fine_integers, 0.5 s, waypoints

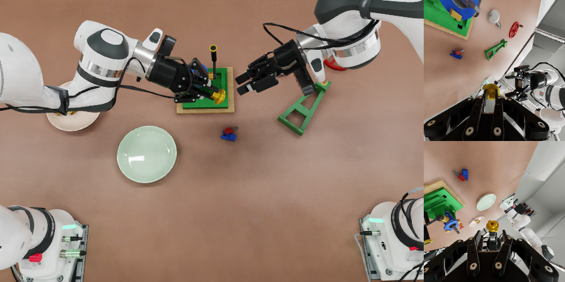R 351 -57 283, -29 86 -41, -82 0 57, 60. L 341 18 266, -25 -88 -41, 49 -48 73, 22. Camera -66 13 1039, 33 1 -94, -2 -100 -2
35101,-5689,28306,-13789,19809,14909,6004,34057,1809,26568,20077,3751,-5853,2241

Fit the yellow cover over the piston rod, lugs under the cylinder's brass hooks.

35101,-5690,28306,-13790,19809,14909,5957,38249,3478,27683,24656,864,-3278,0
